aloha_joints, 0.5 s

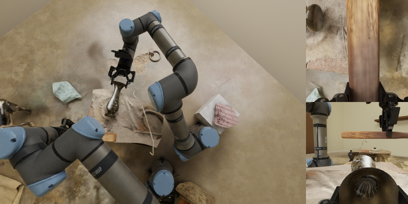R joints 77 -43 54 -11 -48 177, 554 8 292, -56 83 1, 83 56 3, 78. L joints 89 -92 82 -81 -90 136, 476 305 394, 0 0 -100, -68 74 0, 41. Camera 266 14 1059, 12 -11 -99, -68 -74 0
[1.555, -1.598, 1.436, -1.408, -1.568, 2.379, 0.47, 1.335, -0.758, 0.951, -0.185, -0.839, 3.096, 0.89]

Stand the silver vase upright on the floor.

[1.542, -1.592, 1.428, -1.408, -1.568, 2.365, 0.01, 1.332, -0.752, 0.942, -0.182, -0.843, 3.094, 0.43]
